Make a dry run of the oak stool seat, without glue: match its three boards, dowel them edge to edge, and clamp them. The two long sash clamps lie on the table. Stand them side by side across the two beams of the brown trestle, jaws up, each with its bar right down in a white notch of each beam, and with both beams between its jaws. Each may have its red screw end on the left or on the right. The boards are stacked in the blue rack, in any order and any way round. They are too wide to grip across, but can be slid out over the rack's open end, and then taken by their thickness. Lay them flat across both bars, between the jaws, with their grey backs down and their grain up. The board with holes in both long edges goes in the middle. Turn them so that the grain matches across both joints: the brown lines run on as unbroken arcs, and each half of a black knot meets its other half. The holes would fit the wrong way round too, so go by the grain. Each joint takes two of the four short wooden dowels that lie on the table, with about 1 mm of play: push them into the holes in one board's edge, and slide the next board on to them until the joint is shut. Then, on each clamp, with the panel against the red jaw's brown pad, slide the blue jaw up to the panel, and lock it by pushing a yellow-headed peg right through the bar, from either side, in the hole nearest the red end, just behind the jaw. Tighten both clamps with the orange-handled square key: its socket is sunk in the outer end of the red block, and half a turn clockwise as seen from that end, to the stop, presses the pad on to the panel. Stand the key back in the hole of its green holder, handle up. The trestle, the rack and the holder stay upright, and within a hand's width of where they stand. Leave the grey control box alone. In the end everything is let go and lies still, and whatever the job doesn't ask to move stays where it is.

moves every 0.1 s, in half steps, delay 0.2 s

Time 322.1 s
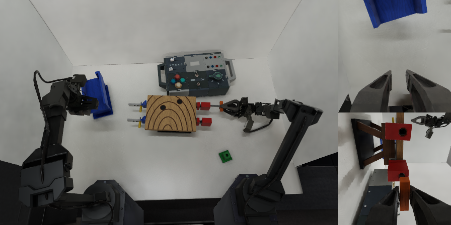C567 R556730354400501504499400500012 L413706332500600501600500497018

R494500500
R496500502
R496500502
hold
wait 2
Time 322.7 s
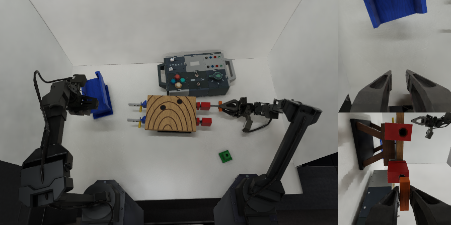C567 R555730354400501504499400500012 L413706332500600501600500497018

hold
R500500500484500501490
R500498500470500502490
R500498500430500502490
R500498500398500504490
R500500500384500503490
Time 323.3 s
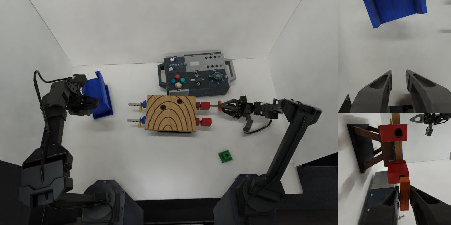C567 R555730354400500504500402522012 L413706332500600501600500497018

R500500500382500503490
R500500500410500503490
R500500502440500500490
R500500502426500502490
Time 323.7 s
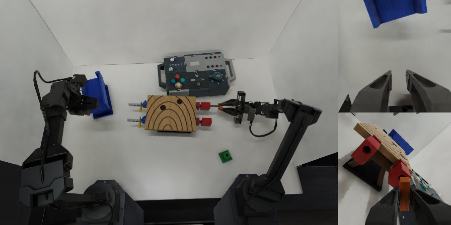C567 R555730355400500504503441581012 L413706332500600501600500497018

R500500502400500502490
R500502502384500503490
R500502502382498503490
R500502502412498503490
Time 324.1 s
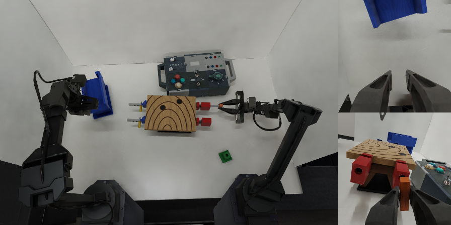C567 R555730355400500505505488599012 L413706332500600501600500497018

R500504504444498501490
R500504504428500502490
R498504504400500504490
R498502502385500505490
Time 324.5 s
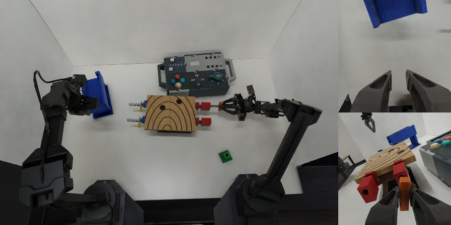C567 R555730355400501505505545589012 L413706332500600501600500497018

R498502502383500505490
R498504502414498505490
R498506502444498503490
R498506502430498504490
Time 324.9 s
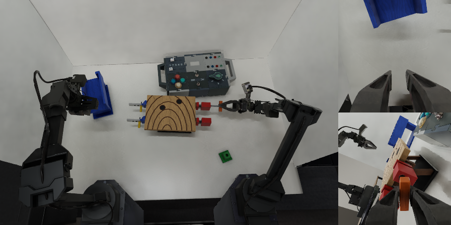C567 R555730354400501505503595531012 L413706332500600501600500497018

R498506502402500504490
R498506502418500505490
R498506500444500505490
R498506500472498502490
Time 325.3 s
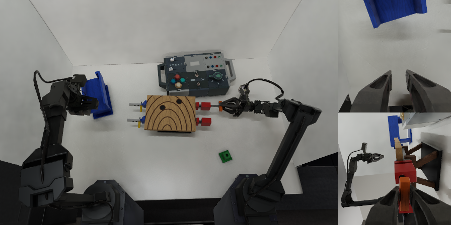C567 R555730354400501505500598479012 L413706332500600501600500497018

R498504500490498501490
R498504498
R498506498
R498506500
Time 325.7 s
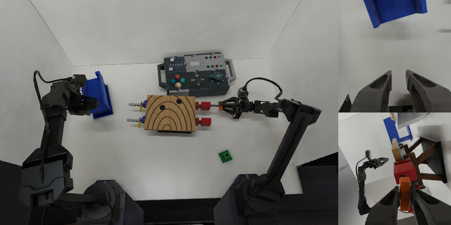C567 R555730354400501505500595468012 L413706332500600501600500497018

R498504498
R498504500
R498506498
R498504498
R498502498
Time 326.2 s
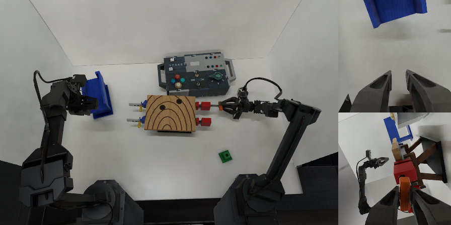C567 R555730355400501505499595468012 L413706332500600501600500497018

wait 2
R498502500516500499490
R500500500532500500490
R504500500534500498490
R508500498530498498490
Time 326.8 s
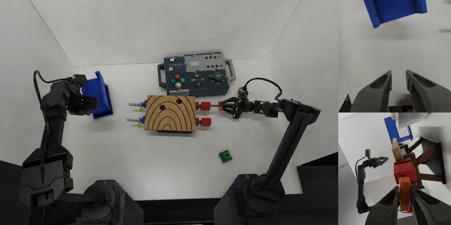C567 R555731355400501505499597476012 L413706332500600501600500497018

R518498499520500499490
R526498500512500499490
R538498498
R546500497502504500490
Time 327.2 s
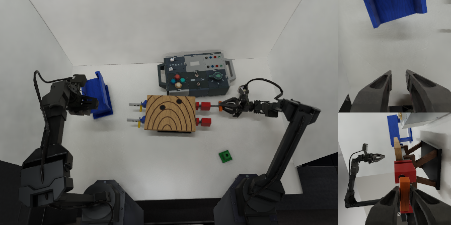C567 R556731354400501504500599488012 L413706332500600501600500497018

R542500494498512498490
R538498494494520496490
R527494492490532491490
R521488491489540487490
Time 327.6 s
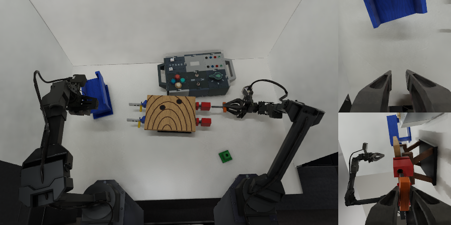C567 R560731353400501506501599486012 L413706332500600501600500497018

R515488489487542483490
R513488487487542481490
R513488485489542479490
R515490485489542477490
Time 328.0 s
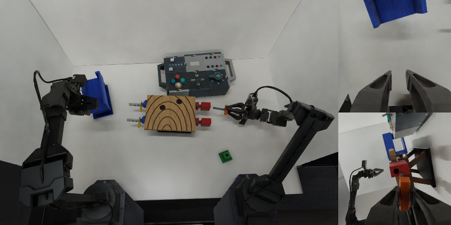C567 R562731350404510525504597476012 L413706332500600501600500497018

R517492483490540473490
R515494479490538471490
R516494475490536469490
R512496473490534467490
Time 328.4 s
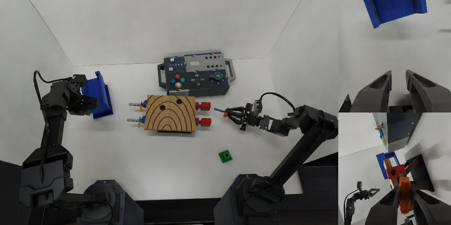C567 R562730346414526544511593466012 L413706332500600501600500497018

R508496470492532465490
R508496468492530463490
R508496464492528461490
R510498463492526461490
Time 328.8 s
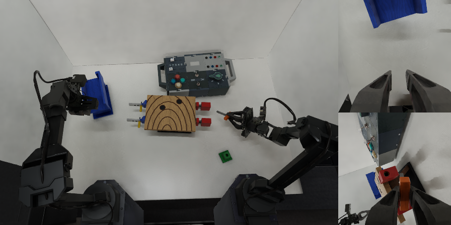C567 R563730342431545557521588457012 L413706332500600501600500497018

R510498459492524461490
R511500455492524461490
R511500447490524461490
R510500440486524461490
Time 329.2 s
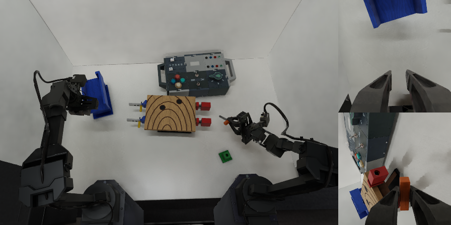C567 R564729335452561563534579449012 L413706332500600501600500497018

R510500434480526467490
R510500430476528471490
R512502431469528476490
R514502431465528480490
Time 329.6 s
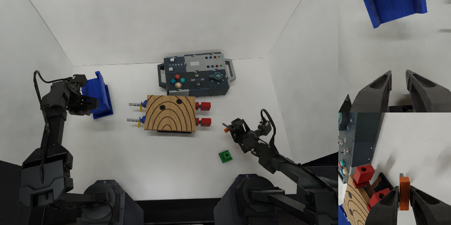C567 R564727325475574562542566438012 L413706332500600501600500497018

R512506433459530490490
R507500444458530496490
R505498456460528498490
R504498462460526498490
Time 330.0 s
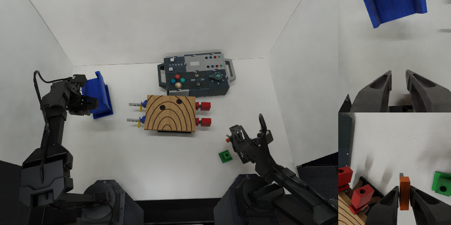C567 R565727313492587549537548420012 L413706332500600501600500497018

R504496468460526500490
R504498470458526500490
R504500470458526500490
R506498474460528502490
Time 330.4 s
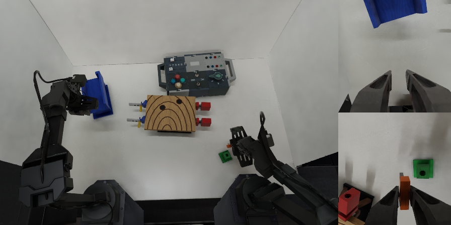C567 R564726305498597525522525406012 L413706332500600501600500497018

R505510480466524500490
R507522486472520500490
R504528492482512501490
R506528498490508499490
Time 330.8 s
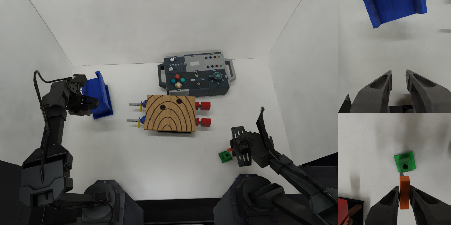C567 R564727301499600505510505401012 L413706332500600501600500497018

R504524500494504500490
R506524498494504498490
R508524494494504498490
R510524493494504498490
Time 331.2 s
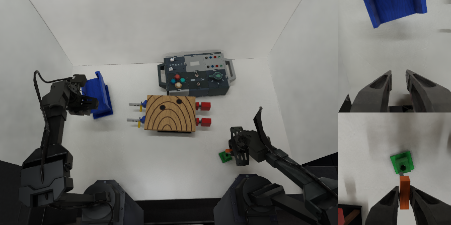C567 R564731301498600503508503400012 L413706332500600501600500497018

R510524493494504498490
R510520495494504498490
R510514493494504498490
R510510493494504498490
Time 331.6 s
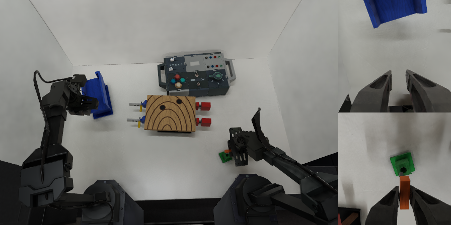C567 R564733301498600503508503400012 L413706332500600501600500497018

R510508493494504498490
R510508493494504498490
R508508492494502498490
R506506492
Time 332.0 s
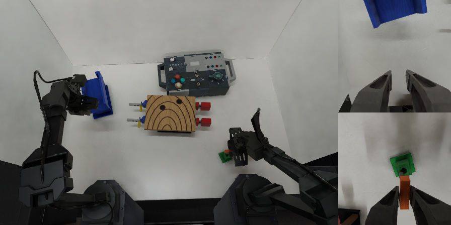C567 R564734301499600502507502400012 L413706332500600501600500497018

R504502494
R502502498
R502500500
hold
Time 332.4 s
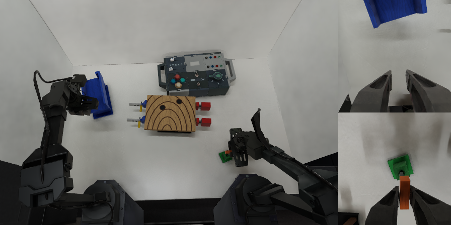C567 R565735301499600500506500400012 L413706332500600501600500497018

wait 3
R498506500
R494510502
R494516500
R494510500
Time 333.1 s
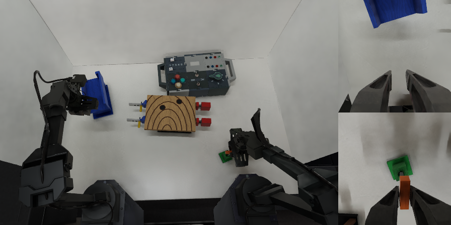C567 R565735300500600500506500400012 L413706332500600501600500497018

R496512498
R498514498
R498516500
R498514500
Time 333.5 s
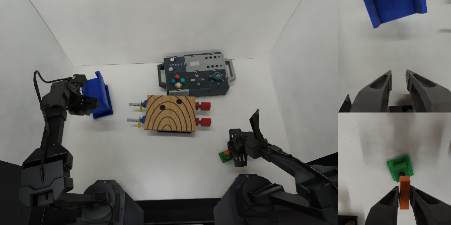C567 R564737301499600500506500400012 L413706332500600501600500497018

R498514498
R498516498
R498518498
R498512500
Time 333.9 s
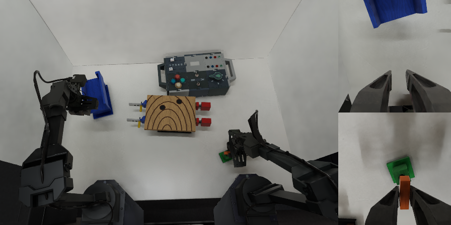C567 R564740301500600500506500400012 L413706332500600501600500497018

R498506498
R498504496
hold
hold
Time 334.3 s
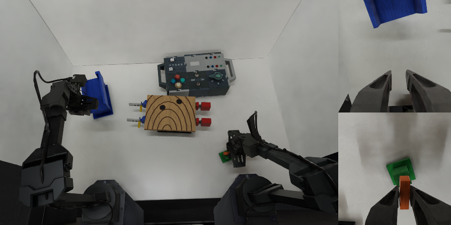C567 R564741301500600500506500400012 L413706332500600501600500497018

hold
hold
hold
hold
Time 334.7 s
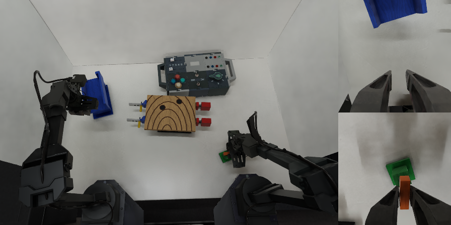C567 R564742300500600500506500400012 L413706332500600501600500497018

hold
R500500500500502498528
R500500500500502498528
R500500502500500500521
hold
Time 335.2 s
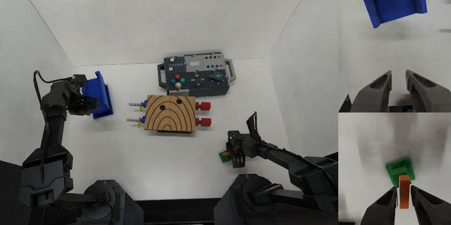C567 R564742300500600500505500400035 L413706332500600501600500497018

hold
hold
hold
R500462502
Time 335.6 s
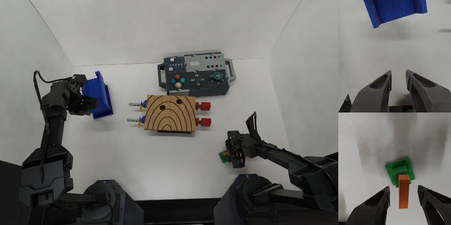C567 R564742300500600500506500400039 L413706332500600501600500497018

R500430500
R498404504
R498398506
R498432506
R498468506
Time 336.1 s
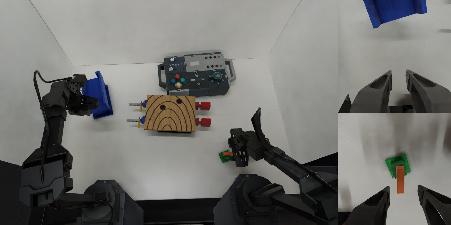C567 R564731300500600499505499400039 L413706332500600501600500497018

R498488506
R496492508
R496492508
R496494508
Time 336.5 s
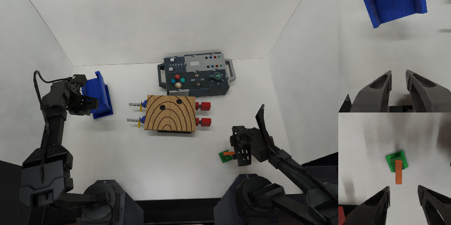C567 R565725299500600499505499400039 L413706332500600501600500497018

R498494506
R498498502
hold
hold
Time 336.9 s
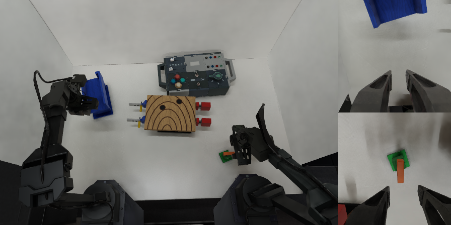C567 R564724300500600500505500400039 L413706332500600501600500497018

hold
hold
hold
hold
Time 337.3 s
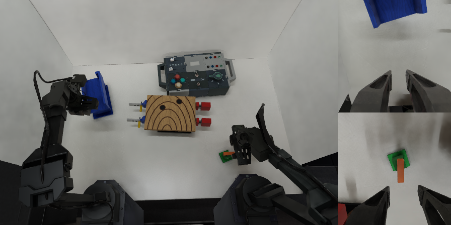C567 R564724300500600500505500400039 L413706332500600501600500497018

hold
hold
hold
hold
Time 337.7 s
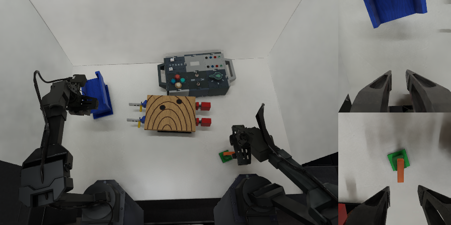C567 R564724300500600500505500400039 L413706332500600501600500497018

hold
hold
hold
hold
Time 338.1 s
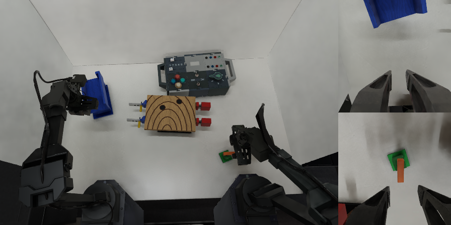C567 R564724300500600500505500400039 L413706332500600501600500497018

done
